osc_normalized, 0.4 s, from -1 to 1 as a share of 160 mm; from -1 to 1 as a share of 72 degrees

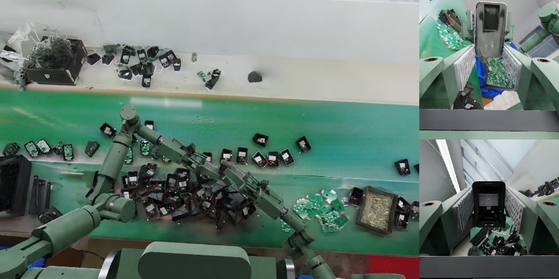R 401 -79 232, 51 81 28, 71 -22 -67, 40. L 394 -33 210, -43 -89 -12, -68 24 69, 36. Camera 2 -18 1183, 47 1 -88, 6 -100 1

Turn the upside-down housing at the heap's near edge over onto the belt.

[0.002, -0.002, -0.001, 0.000, 0.000, 0.000, 1.00, 0.000, 0.000, 0.000, 0.000, 0.000, 0.000, 0.14]
